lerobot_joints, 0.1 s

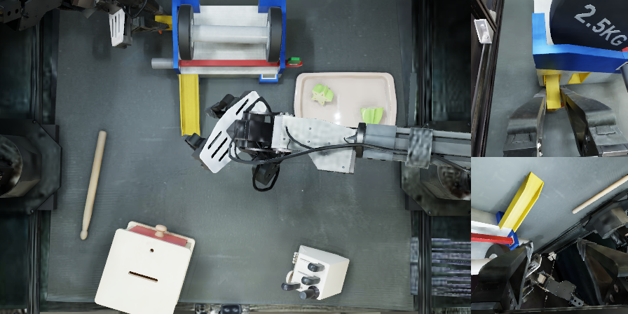R joints -8 11 9 -3 32 -141, 76 60 160, 11 59 -80, -74 58 33, 56. L joints 63 19 31 -78 43 123, 314 146 43, 1 -77 -63, -100 -2 1, 17. Camera -1 1 854, 3 -1 -100, 1 -100 1
{"right_j1.pos": -8.1, "right_j2.pos": 10.5, "right_j3.pos": 9.3, "right_j4.pos": -3.2, "right_j5.pos": 31.9, "right_j6.pos": -140.5, "right_grip.pos": 92, "left_j1.pos": 63.2, "left_j2.pos": 18.9, "left_j3.pos": 30.6, "left_j4.pos": -78.3, "left_j5.pos": 43.0, "left_j6.pos": 123.0, "left_grip.pos": 27}

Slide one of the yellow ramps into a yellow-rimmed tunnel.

{"right_j1.pos": -8.1, "right_j2.pos": 10.5, "right_j3.pos": 9.3, "right_j4.pos": -3.2, "right_j5.pos": 31.9, "right_j6.pos": -140.5, "right_grip.pos": 93, "left_j1.pos": 63.2, "left_j2.pos": 18.9, "left_j3.pos": 30.6, "left_j4.pos": -78.3, "left_j5.pos": 42.9, "left_j6.pos": 122.8, "left_grip.pos": 4}
